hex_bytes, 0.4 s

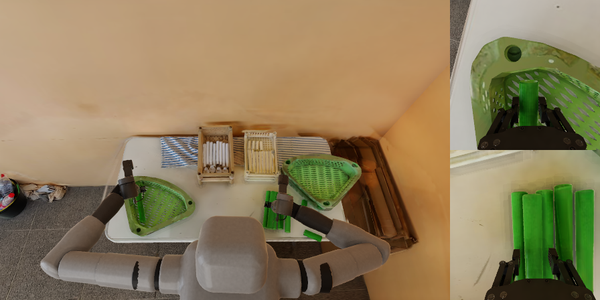R 236 1204 418, 3 95 31, 98 3 -18, 39. L -407 1216 493, -16 93 32, 95 6 30, 27. Camera 1259, 1 86 52, 100 -1 0

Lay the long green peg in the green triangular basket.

7B08038657B98017DAEB77C880888781D7F68027E4
